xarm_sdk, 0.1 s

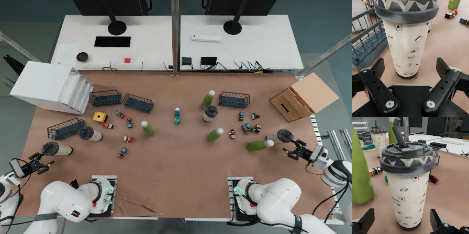R 314 -828 107, 61 69 -39, 75 -67 -2, 88. L 219 876 106, 63 -68 -38, -73 -69 3, 87. Camera 181 -8 1168, 30 -1 -95, 0 -100 1
right.set_servo_cartesian([314.1, -827.7, 106.9, -177.2, -67.1, 45.7])
right.set_gripper_position(850)
left.set_servo_cartesian([219.5, 875.6, 106.2, 176.1, -67.6, -42.9])
left.set_gripper_position(843)

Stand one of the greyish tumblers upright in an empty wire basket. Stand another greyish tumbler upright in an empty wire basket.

right.set_servo_cartesian([321.9, -829.6, 106.9, -180.5, -67.9, 48.8])
left.set_servo_cartesian([226.2, 877.8, 105.1, 179.8, -68.3, -46.9])
